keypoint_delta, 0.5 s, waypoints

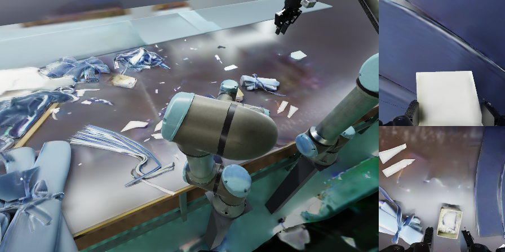R 439 361 956, -6 99 12, -90 0 -43, 32. L 172 797 681, 0 100 0, 76 0 -65, 68. Camera 888, 0 74 68, 100 0 0

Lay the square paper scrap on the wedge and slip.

R500500500504500502496500498 L687497611469500526529500473
